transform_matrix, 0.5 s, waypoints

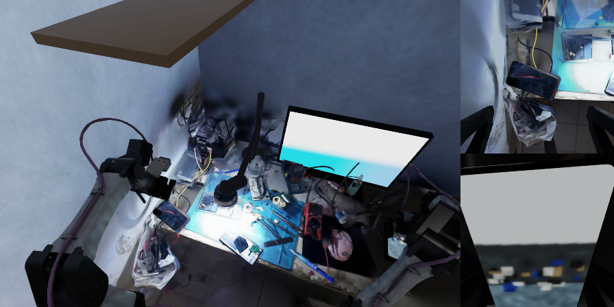R 256 -596 49, -4 4 -100, -43 -90 -2, 80. L 343 275 240, 39 -11 -91, -26 -96 0, 89. Camera -95 20 879, 69 2 -72, 2 -100 -1
right matrix: 0.901 -0.432 -0.040 0.256 -0.430 -0.902 0.044 -0.596 -0.055 -0.022 -0.998 0.049; gripper: 0.080
left matrix: 0.880 -0.265 0.394 0.343 -0.242 -0.964 -0.107 0.275 0.409 -0.002 -0.913 0.240; gripper: 0.089

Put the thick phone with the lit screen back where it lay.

right matrix: 0.874 -0.486 -0.008 0.278 -0.486 -0.874 0.007 -0.570 -0.011 -0.002 -1.000 0.040; gripper: 0.060
left matrix: 0.879 -0.266 0.395 0.343 -0.243 -0.964 -0.107 0.275 0.409 -0.002 -0.912 0.240; gripper: 0.090
